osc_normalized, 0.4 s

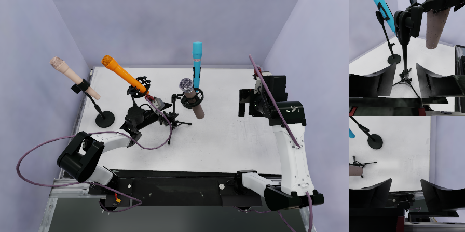R 253 -310 321, 68 -9 -73, -3 -99 10, 86. L 317 14 209, 51 -86 4, -86 -52 0, 57. Camera -156 9 966, 50 0 -87, 0 -100 0

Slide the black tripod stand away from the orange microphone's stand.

[0.000, 0.000, 0.000, 0.000, 0.000, 0.000, -1.00, 0.009, -0.023, -0.025, 0.001, -0.002, 0.003, 0.61]
